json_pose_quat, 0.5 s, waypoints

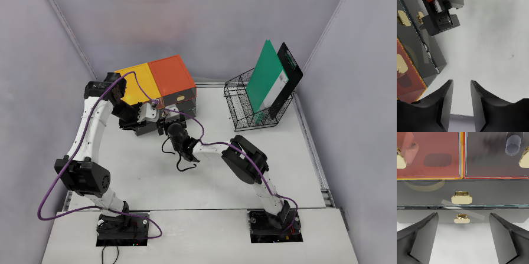R 422 133 149, 93 34 -10, 35 -94 1, 72. L 318 235 250, 13 -43 -89, -99 2 -15, 23. Camera -162 9 970, 53 -1 -85, -2 -100 0
{"right": {"position": [0.422, 0.133, 0.149], "rotation": [0.114, -0.730, -0.135, -0.660], "gripper": 0.072}, "left": {"position": [0.318, 0.235, 0.250], "rotation": [0.106, 0.669, -0.706, 0.206], "gripper": 0.023}}

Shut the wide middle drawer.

{"done": true}
